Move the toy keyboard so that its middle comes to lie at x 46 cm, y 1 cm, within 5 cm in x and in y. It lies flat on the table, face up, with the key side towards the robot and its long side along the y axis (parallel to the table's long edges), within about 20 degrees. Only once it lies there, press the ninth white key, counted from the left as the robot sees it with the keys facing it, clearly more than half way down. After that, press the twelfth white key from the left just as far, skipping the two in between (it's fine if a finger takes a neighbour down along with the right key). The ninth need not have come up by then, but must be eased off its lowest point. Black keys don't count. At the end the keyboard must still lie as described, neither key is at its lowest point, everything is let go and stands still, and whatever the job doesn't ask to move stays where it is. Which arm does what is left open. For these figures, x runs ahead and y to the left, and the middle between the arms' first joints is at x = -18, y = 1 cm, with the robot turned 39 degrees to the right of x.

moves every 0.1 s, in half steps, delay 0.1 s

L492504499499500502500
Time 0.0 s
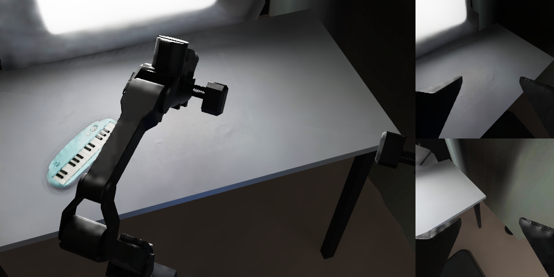C551 R606705405528564572594498465086 L492703449530562572593499463086

L482510496496498505500
L462518492491496512500
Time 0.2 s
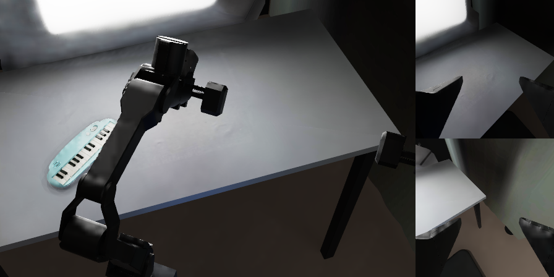C551 R606705405528564572594498465086 L491703449529563572593499463086

L446522491489494517500
L423532488485492522500
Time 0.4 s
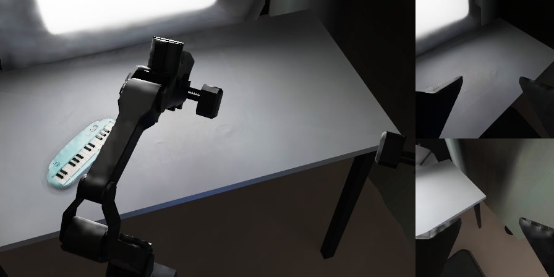C551 R606705405528564572594498465086 L487706448525567570593502464086

L410538484482492525500
L404544482478492526500
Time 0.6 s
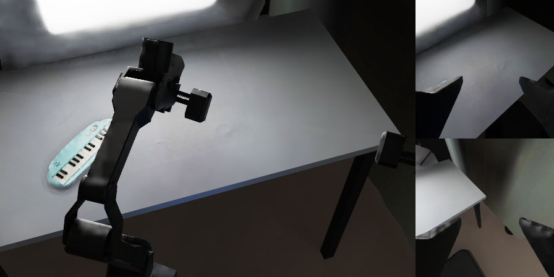C551 R606705405528564572594498465086 L479709447518572567594508467086

L402544483476492525500
L400546482474492524500
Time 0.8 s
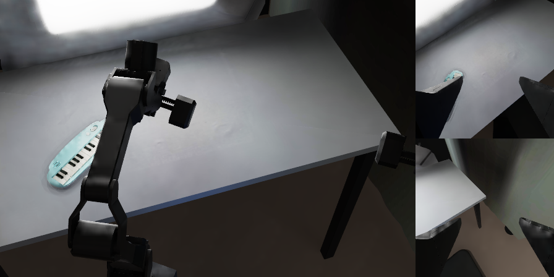C551 R606705405528564572594498465086 L469714445509579561594514468086

L400546482473494522500
L400546482470494519500
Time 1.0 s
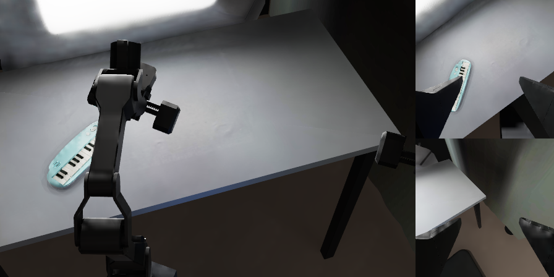C551 R606705405528564572594498465086 L459718444501584554593518469086

L400548482468494516500
L400548482471496510500
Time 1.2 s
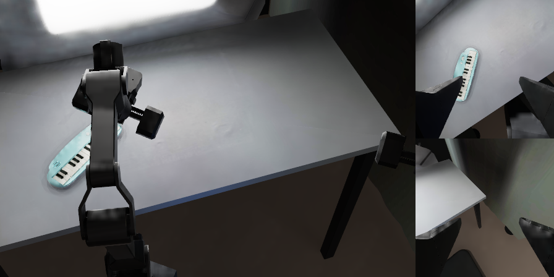C551 R606705405528564572594498465086 L449723442495590544593521468086

L401550480469498508500
L403554481469498503500
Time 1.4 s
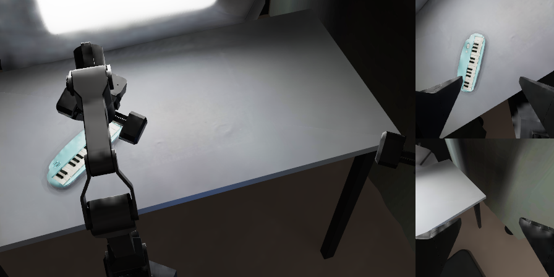C551 R606705405528564572594498465086 L438728440491594534592521467086

L404556483470500500500
L406562482472498496500
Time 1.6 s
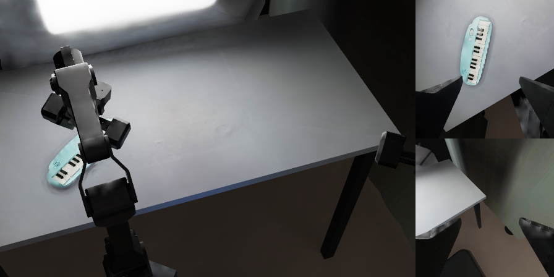C551 R606705405528564572594498465086 L429734438491597524592517465086

L410568484474500495500
L422570486479500492500
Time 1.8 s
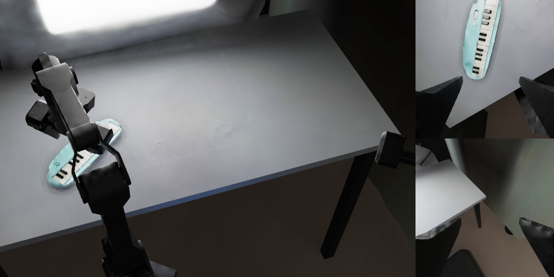C551 R606705405528564572594498465086 L419741436493599514593512464086

L434570488482500491500
L450558490488500493500
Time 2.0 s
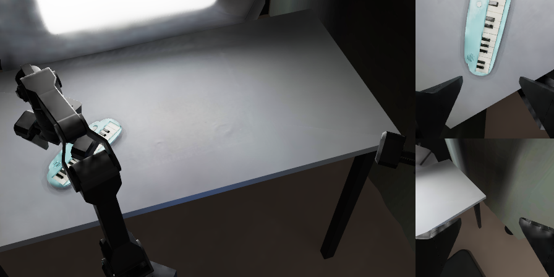C551 R606705405528564572594498465086 L412748435495600507593507463086

L460546494491500495500
L474530497495500496500
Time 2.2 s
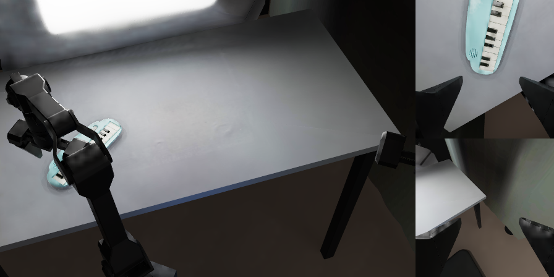C551 R606705405528564572594498465086 L407754434498600503593503463086

L484520498496500499500
L494506500
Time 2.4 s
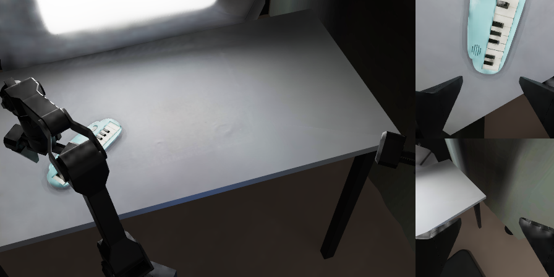C551 R606705405528564572594498465086 L405757433499600501593501463086

L496502499
hold
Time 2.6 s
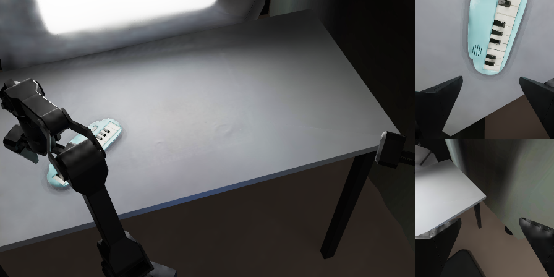C551 R606705405528564572594498465086 L405757433499600501593501463086

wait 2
L499508502
L500518504
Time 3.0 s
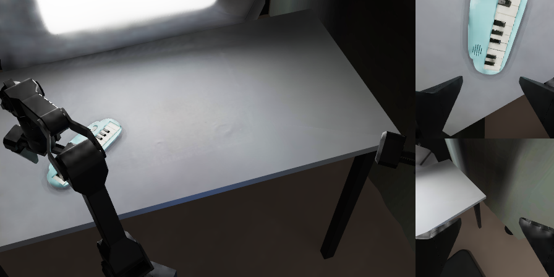C551 R606705405528564572594498465086 L405758433499600501593501463086

L500536506500498500500
L499552508
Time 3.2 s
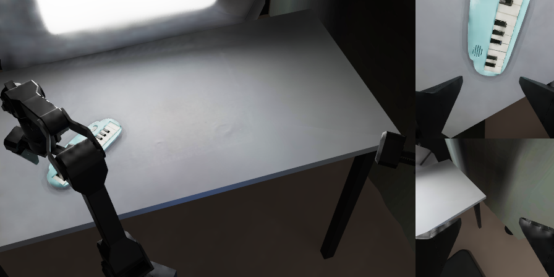C551 R606705405528564572594498465086 L404760434499600501593501463086

L500556506
L499548504
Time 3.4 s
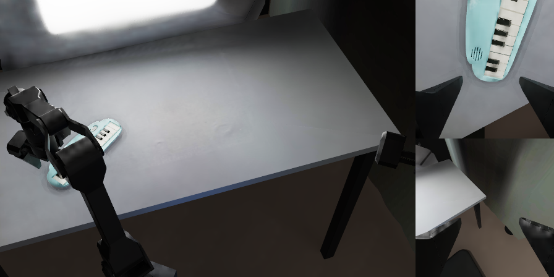C551 R606705405528564572594498465086 L404765435499600501593501463086

L499538502
L500532500
